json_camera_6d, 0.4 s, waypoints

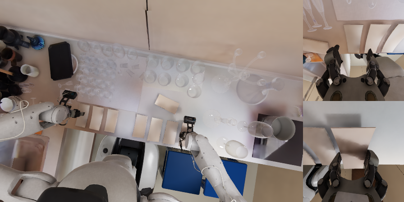R 225 218 1033, 1 4 100, 99 15 -2, 73. L -453 68 967, 1 4 100, 98 19 -1, 77. Camera 1071, 0 -5 -100
{"right": {"position": [0.225, 0.218, 1.033], "rotation": [0.154, -0.987, 0.039, 0.988, 0.153, -0.016], "gripper": 0.073}, "left": {"position": [-0.453, 0.068, 0.967], "rotation": [0.187, -0.981, 0.040, 0.982, 0.187, -0.013], "gripper": 0.077}}

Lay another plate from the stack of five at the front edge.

{"right": {"position": [0.227, 0.225, 1.051], "rotation": [0.176, -0.983, 0.041, 0.984, 0.176, -0.013], "gripper": 0.054}, "left": {"position": [-0.453, 0.068, 0.967], "rotation": [0.192, -0.981, 0.042, 0.981, 0.192, -0.011], "gripper": 0.077}}
